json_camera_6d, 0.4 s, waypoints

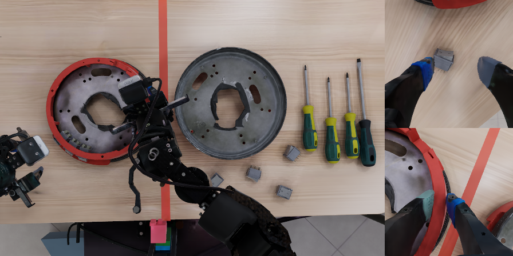R -103 -79 734, -24 -65 72, 92 -40 -5, 13. L -339 65 733, 11 -16 98, 53 84 8, 48. Camera 808, 4 0 -100
{"right": {"position": [-0.103, -0.079, 0.734], "rotation": [-0.317, -0.652, -0.689, 0.917, -0.396, -0.047], "gripper": 0.013}, "left": {"position": [-0.339, 0.065, 0.733], "rotation": [0.838, -0.515, -0.181, 0.534, 0.842, 0.078], "gripper": 0.048}}

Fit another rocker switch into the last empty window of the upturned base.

{"right": {"position": [-0.104, -0.069, 0.744], "rotation": [-0.333, -0.675, -0.659, 0.911, -0.410, -0.041], "gripper": 0.000}, "left": {"position": [-0.357, 0.053, 0.732], "rotation": [0.901, -0.425, 0.082, 0.426, 0.905, 0.010], "gripper": 0.048}}
